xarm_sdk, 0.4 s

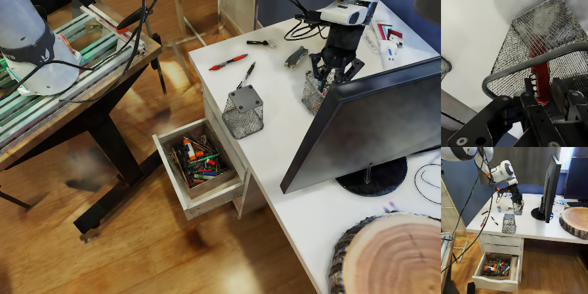R 575 451 89, 24 -44 -87, 79 61 -9, 28. Camera 680 -92 681, -30 35 -89, 75 67 1
arm.set_servo_cartesian([575.4, 451.0, 89.1, -174.3, 29.5, 130.6])
arm.set_gripper_position(273)

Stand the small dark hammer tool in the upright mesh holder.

arm.set_servo_cartesian([572.8, 451.7, 99.6, -174.2, 29.5, 130.5])
arm.set_gripper_position(267)
